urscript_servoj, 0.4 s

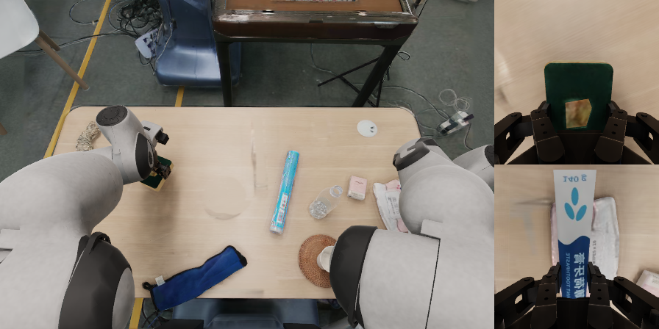R joints 25 37 -54 -123 47 138 70, 489 -521 71, 2 0 -100, -9 100 0, 29. L joints -17 26 23 -123 -16 145 -8, 561 307 64, -2 1 -100, -35 -94 0, 56. Camera 236 -10 891, 40 1 -91, 4 -100 0
servoj([0.4373, 0.6421, -0.9442, -2.1503, 0.8143, 2.4043, 1.2213]) # right
rq_move(169) # right
servoj([-0.3038, 0.4485, 0.3930, -2.1466, -0.2830, 2.5335, -0.1401]) # left
rq_move(88) # left

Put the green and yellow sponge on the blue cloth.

servoj([0.4393, 0.6711, -0.9059, -2.1284, 0.8202, 2.4016, 1.2505]) # right
rq_move(224) # right
servoj([-0.3774, 0.2852, 0.3842, -2.3595, -0.2064, 2.6104, -0.1058]) # left
rq_move(119) # left
